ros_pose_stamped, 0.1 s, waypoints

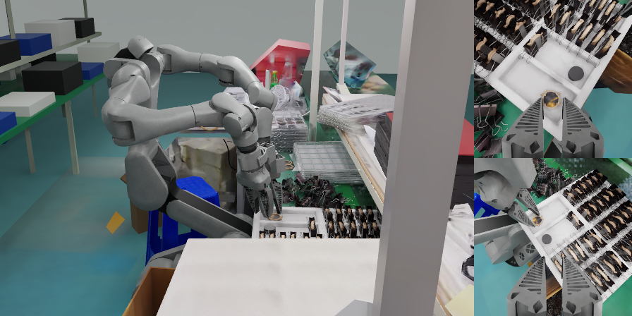R 468 -375 132, 18 25 -95, 82 -58 0, 41. L 494 -195 42, 16 -21 -97, -79 -61 0, 49. Camera 527 -1768 816, -9 93 -34, 99 10 0
right_pose: {position: {x: 0.4684, y: -0.3747, z: 0.1321}, orientation: {x: -0.878, y: -0.453, z: -0.139, w: 0.071}}
right_gripper: {position: 0.0412}
left_pose: {position: {x: 0.4937, y: -0.1950, z: 0.0421}, orientation: {x: 0.891, y: -0.435, z: 0.119, w: 0.058}}
left_gripper: {position: 0.0492}

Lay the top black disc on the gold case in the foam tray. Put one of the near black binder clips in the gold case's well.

right_pose: {position: {x: 0.4685, y: -0.3741, z: 0.1327}, orientation: {x: -0.878, y: -0.450, z: -0.146, w: 0.072}}
right_gripper: {position: 0.0418}
left_pose: {position: {x: 0.4921, y: -0.1864, z: 0.0692}, orientation: {x: 0.889, y: -0.438, z: 0.118, w: 0.059}}
left_gripper: {position: 0.0475}
